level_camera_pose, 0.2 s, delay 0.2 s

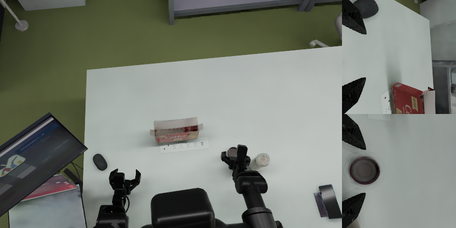R 340 1447 371, 12 77 63, 98 -1 -17, 95. L -255 1360 270, 1 60 80, 100 3 -3, 95. Camera 1468, -2 92 39, 100 2 0
R585862343512577563598499483095 L436840317501560580600503497095

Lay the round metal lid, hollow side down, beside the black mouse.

R585865345512577563598499483055
